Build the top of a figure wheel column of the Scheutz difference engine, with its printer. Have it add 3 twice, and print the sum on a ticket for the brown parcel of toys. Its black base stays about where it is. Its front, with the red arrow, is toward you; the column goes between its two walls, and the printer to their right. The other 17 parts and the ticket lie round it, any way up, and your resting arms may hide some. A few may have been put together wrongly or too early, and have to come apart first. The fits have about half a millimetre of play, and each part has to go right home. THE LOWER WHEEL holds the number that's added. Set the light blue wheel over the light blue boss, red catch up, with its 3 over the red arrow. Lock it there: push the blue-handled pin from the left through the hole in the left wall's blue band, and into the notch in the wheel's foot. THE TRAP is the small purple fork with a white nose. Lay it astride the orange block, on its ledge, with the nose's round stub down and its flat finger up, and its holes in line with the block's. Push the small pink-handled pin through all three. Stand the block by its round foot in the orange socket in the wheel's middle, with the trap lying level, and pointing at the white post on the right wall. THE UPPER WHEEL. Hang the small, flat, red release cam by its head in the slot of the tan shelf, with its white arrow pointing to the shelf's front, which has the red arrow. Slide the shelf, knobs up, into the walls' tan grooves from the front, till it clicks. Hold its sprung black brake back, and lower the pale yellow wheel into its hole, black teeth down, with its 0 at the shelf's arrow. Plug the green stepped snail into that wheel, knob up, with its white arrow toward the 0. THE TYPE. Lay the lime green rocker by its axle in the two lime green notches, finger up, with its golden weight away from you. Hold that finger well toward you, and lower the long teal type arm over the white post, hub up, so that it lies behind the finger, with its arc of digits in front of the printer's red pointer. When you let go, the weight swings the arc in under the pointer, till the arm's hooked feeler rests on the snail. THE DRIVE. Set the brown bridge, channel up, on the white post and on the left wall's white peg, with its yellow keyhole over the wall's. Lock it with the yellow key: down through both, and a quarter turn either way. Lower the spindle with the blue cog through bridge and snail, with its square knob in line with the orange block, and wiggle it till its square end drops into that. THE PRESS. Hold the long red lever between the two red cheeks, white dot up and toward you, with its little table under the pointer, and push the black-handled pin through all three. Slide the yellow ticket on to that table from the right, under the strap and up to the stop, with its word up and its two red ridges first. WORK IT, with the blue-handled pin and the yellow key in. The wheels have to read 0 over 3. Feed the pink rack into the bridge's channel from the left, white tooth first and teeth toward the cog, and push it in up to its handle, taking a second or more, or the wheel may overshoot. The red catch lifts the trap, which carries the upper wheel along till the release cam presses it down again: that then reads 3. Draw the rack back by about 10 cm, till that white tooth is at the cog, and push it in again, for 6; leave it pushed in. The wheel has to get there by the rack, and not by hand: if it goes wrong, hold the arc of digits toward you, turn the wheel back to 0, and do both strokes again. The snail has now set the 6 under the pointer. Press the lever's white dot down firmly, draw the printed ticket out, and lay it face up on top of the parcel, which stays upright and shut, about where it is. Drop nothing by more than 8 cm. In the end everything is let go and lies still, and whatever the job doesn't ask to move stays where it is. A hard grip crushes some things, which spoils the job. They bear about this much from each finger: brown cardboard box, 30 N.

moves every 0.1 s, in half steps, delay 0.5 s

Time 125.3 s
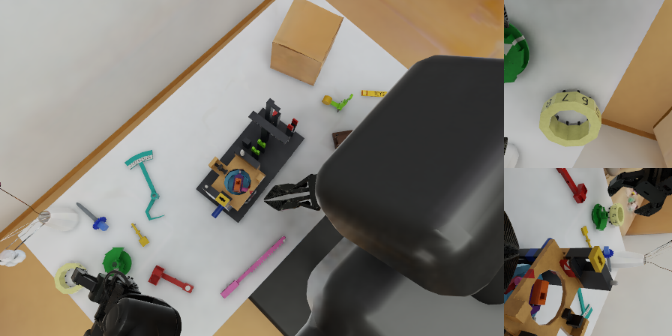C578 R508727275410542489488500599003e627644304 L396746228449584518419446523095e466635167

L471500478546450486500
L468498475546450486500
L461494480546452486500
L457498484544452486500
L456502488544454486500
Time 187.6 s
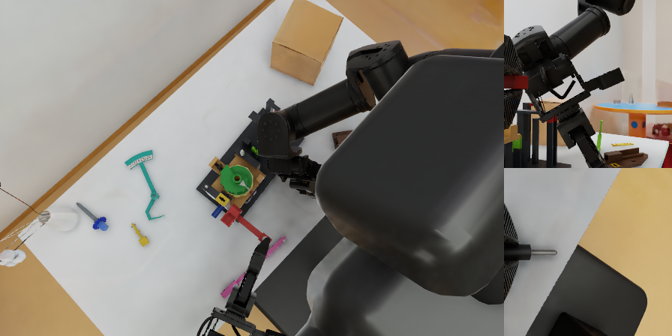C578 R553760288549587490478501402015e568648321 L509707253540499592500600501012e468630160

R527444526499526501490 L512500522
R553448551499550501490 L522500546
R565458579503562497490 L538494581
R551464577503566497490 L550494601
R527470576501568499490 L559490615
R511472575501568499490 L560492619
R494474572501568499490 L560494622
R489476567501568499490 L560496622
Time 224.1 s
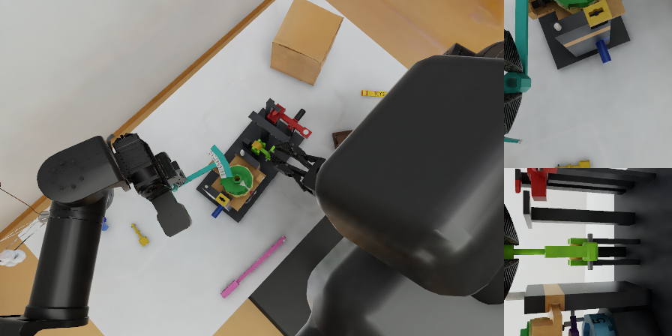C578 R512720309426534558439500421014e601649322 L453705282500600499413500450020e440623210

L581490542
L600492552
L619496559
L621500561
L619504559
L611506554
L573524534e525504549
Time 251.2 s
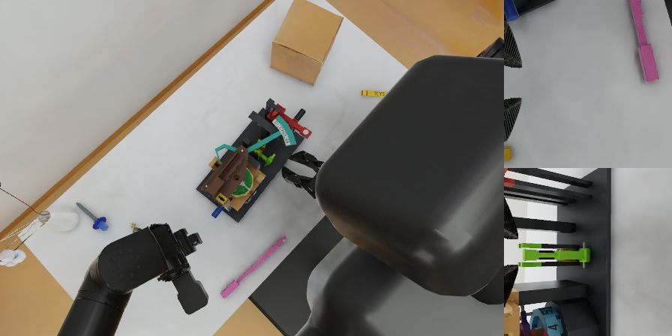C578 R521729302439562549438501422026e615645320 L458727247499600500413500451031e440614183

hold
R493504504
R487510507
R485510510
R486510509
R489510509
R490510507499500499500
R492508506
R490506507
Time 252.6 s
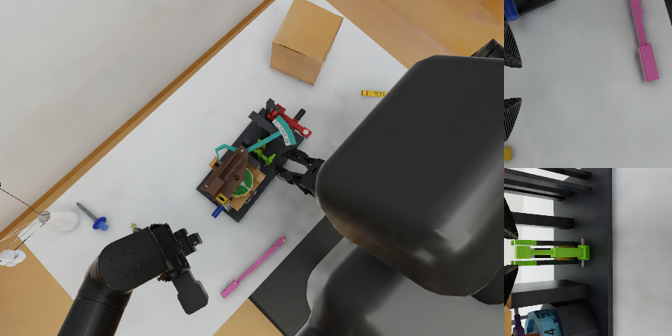C578 R516732305439563548438500422026e612646320 L458727247499600500413500451031e440614183

R496504504
R494504503
R494506503
R494506503
R496504504
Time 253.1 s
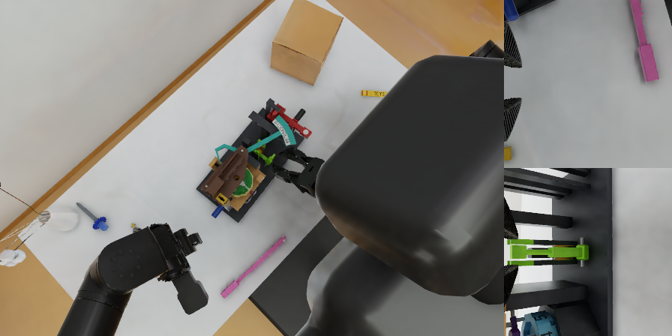C578 R515734306439563548438500422026e611647319 L458727247499600500413500451031e440614183

R496504504
R493506504
R494504503
R499500501499500501479
R500500500499500501479
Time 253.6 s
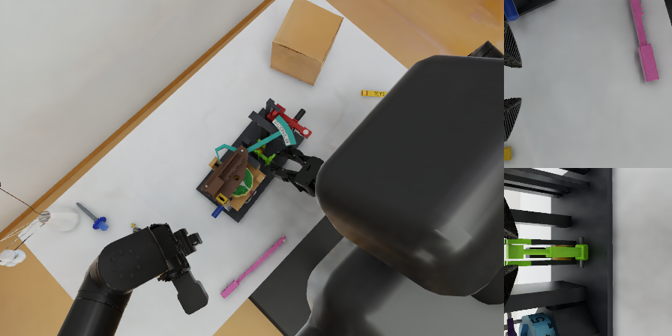C578 R514735307439563548438500422026e610647319 L458727247499600500413500451031e440614183

R503502500500500500486
R504502501501500499492
R504502501501500499492
R503502500501500499492
hold
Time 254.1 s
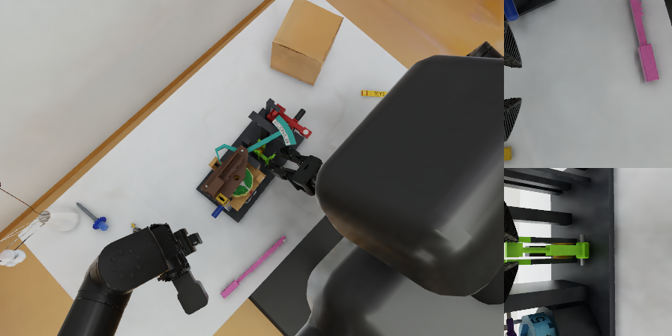C578 R512735307439563548438499422014e609648319 L458727247499600500413500451031e440614183

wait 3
R511488491
R521474484500502500490
R531466477504502507490
R536464471509500511490
R538462470512500517490
R532454475513500521490
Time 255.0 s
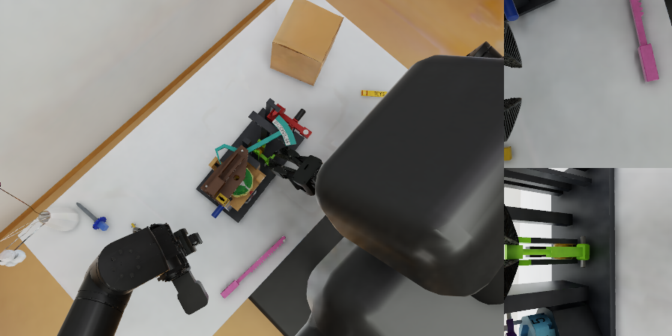C578 R513735307439563549438500422014e610647319 L458727247499600500413500451031e440614183

R525450480516500521490
R517446486517500522490
R497458500515500520490
R480470512510500515490
R476480513504500510490
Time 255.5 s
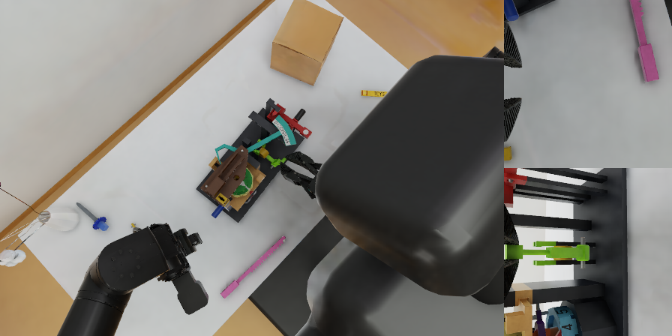C578 R521724302432549555437500422014e615647316 L458727247499600500413500451031e440614183

R480490509
R486494506
R485494505
R483494506
R485492505
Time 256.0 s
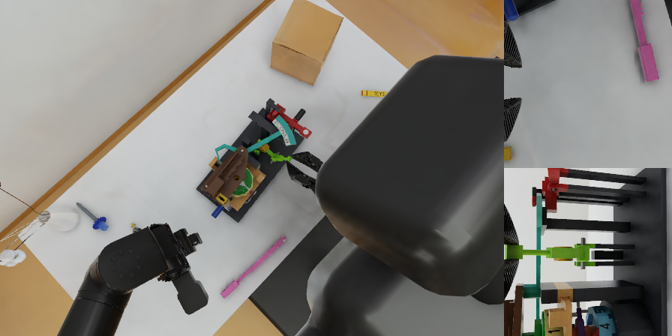C578 R521715302427533560437501422014e616647313 L458727247499600500413500451031e440614183

R485492505
R485494505
R485494505
R485494505
R485494505
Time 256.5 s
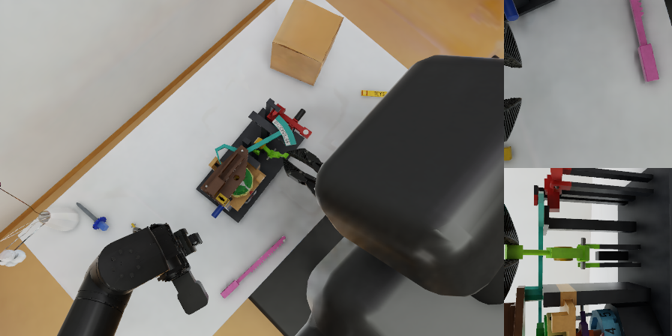C578 R519715304427533560437501423014e615648314 L458727247499600500413500451031e440614183

R487494504e486502512
R490492502e487502510
R490492499
R491494497
R494496497
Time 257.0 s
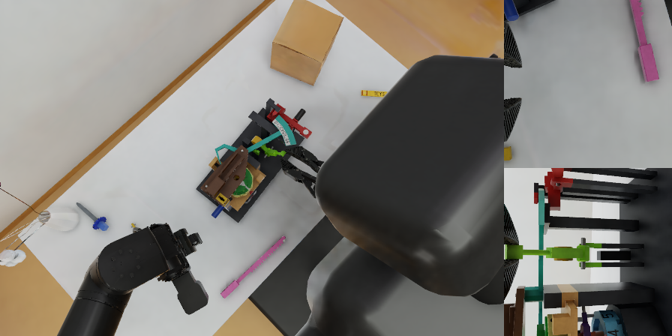C578 R517715305427533560437501423014e614648314 L458727247499600500413500451031e440614183

R494496497
R496496499
R496496499
hold
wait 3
R497500503
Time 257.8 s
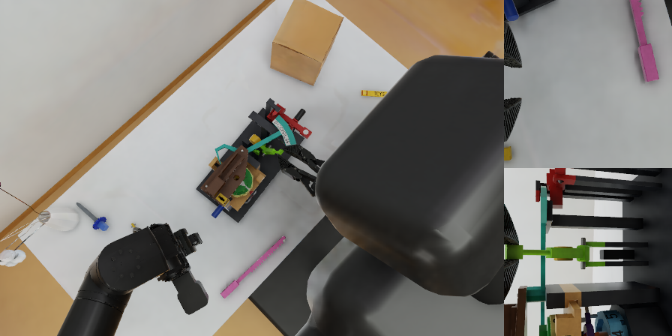C578 R516714306427532560437500423014e613648316 L458727247499600500413500451031e440614183

R494500503
R494498506503500500490
R492498506
R492498509
R495500509
R495500509
R493500507
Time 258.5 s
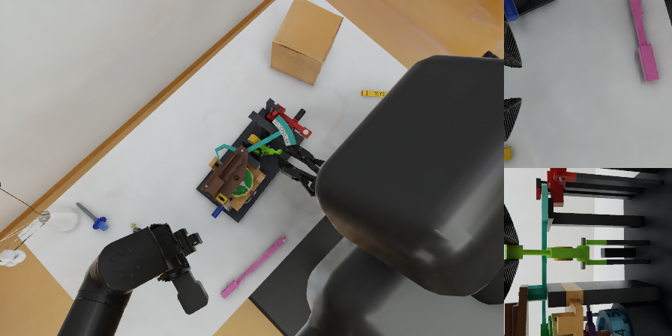C578 R515714306426532560437500422014e612648316 L458727247499600500413500451031e440614183

R492500509503502500490
R492500509
R493500510
R496500510
R496502507
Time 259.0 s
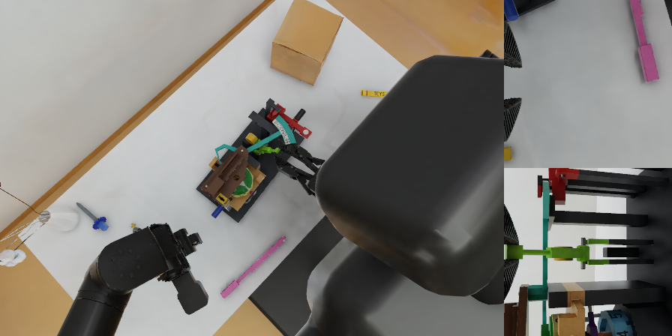C578 R514714307426532560437500422014e612648316 L458727247499600500413500451031e440614183

R493504507
R492504509
R492502509
R493502507
R497502506
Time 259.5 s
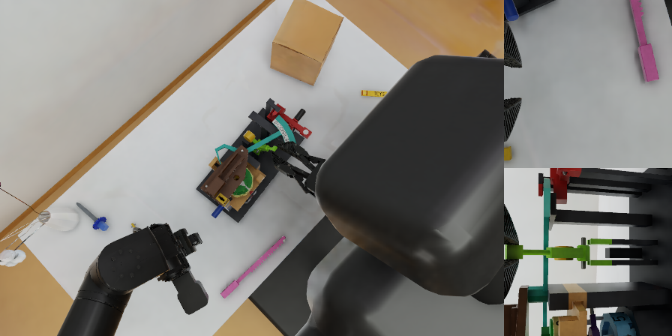C578 R512714308426531560437501422014e611648316 L458727247499600500413500451031e440614183

R499502504
hold
hold
hold
hold
